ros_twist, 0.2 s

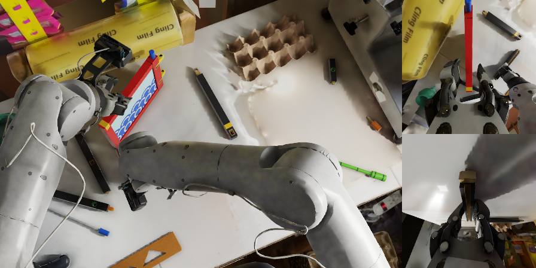R 436 -46 14, 2 -28 -96, 100 5 0, 19. L 605 23 186, 30 -41 -86, -82 -57 -2, 35. Camera 200 2 1063, 28 -12 -95, -39 -92 0

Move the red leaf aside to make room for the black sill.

right_twist: {linear: {x: -0.001, y: 0.000, z: 0.000}, angular: {x: 0.01, y: 0.04, z: 0.00}}
right_gripper: {position: 0.033}
left_twist: {linear: {x: 0.000, y: 0.000, z: 0.000}, angular: {x: 0.00, y: 0.00, z: 0.00}}
left_gripper: {position: 0.036}
